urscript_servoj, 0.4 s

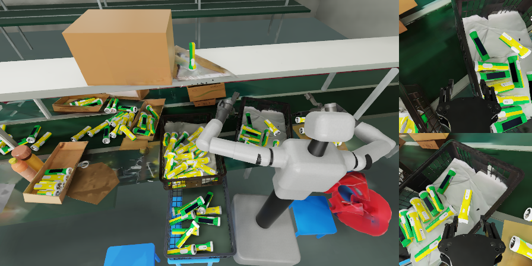R joints 74 57 -71 -99 100 48 -9, 536 -133 219, 52 53 -67, 56 -80 -21, 50. L joints -85 76 84 -100 -93 50 -2, 519 300 204, 56 -33 -76, -42 -90 8, 61. Camera -573 515 1195, 67 3 -74, 5 -100 1
servoj([1.2911, 1.0001, -1.2421, -1.7335, 1.7399, 0.8370, -0.1558]) # right
rq_move(80) # right
servoj([-1.4828, 1.3322, 1.4695, -1.7397, -1.6175, 0.8774, -0.0418]) # left
rq_move(41) # left

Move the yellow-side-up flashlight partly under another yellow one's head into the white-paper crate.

rq_move(77) # right
servoj([-1.5065, 1.4779, 1.4814, -1.7502, -1.3996, 0.9036, -0.2947]) # left
rq_move(37) # left
